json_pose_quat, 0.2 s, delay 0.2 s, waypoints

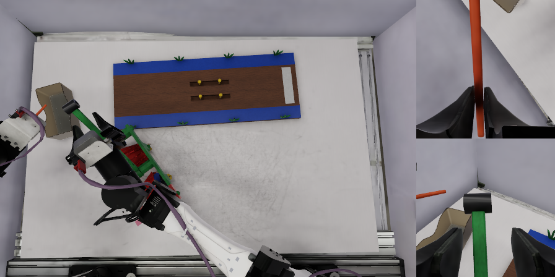R 419 257 272, 80 59 11, 59 -81 -1, 45. L 375 453 235, 51 12 -85, -58 -68 -45, 6. Camera 310 -6 841, 13 -1 -99, 0 -100 1
{"right": {"position": [0.419, 0.257, 0.272], "rotation": [0.236, -0.636, -0.203, -0.706], "gripper": 0.045}, "left": {"position": [0.375, 0.453, 0.235], "rotation": [0.160, -0.888, 0.369, -0.223], "gripper": 0.006}}

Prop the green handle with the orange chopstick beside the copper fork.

{"right": {"position": [0.419, 0.257, 0.273], "rotation": [0.235, -0.638, -0.199, -0.706], "gripper": 0.046}, "left": {"position": [0.353, 0.435, 0.257], "rotation": [0.174, -0.849, 0.453, -0.210], "gripper": 0.000}}
